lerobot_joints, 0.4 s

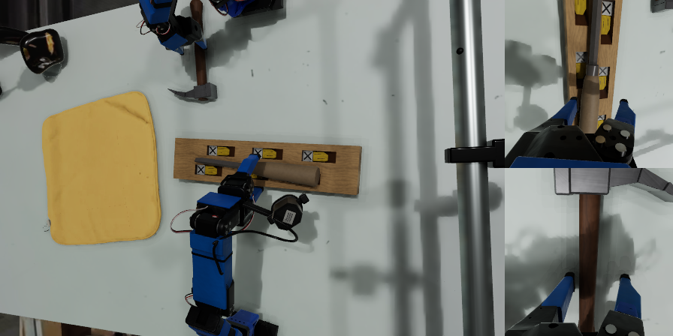R joints 65 -11 54 44 -17, 133 -246 33, 3 2 -100, 99 15 3, 44. L joints -1 37 -54 90 8, -33 17 98, -4 -29 -96, -1 -96 29, 51. Camera -273 -21 699, 38 2 -93, -92 -3 -38
{"right_j1.pos": 65.4, "right_j2.pos": -10.8, "right_j3.pos": 54.5, "right_j4.pos": 44.4, "right_j5.pos": -17.3, "right_grip.pos": 38, "left_j1.pos": -1.1, "left_j2.pos": 36.8, "left_j3.pos": -53.5, "left_j4.pos": 89.7, "left_j5.pos": 8.0, "left_grip.pos": 45}

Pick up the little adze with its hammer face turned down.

{"right_j1.pos": 65.7, "right_j2.pos": -2.0, "right_j3.pos": 55.0, "right_j4.pos": 37.0, "right_j5.pos": -16.6, "right_grip.pos": 38, "left_j1.pos": -1.1, "left_j2.pos": 36.8, "left_j3.pos": -53.5, "left_j4.pos": 89.7, "left_j5.pos": 8.0, "left_grip.pos": 46}
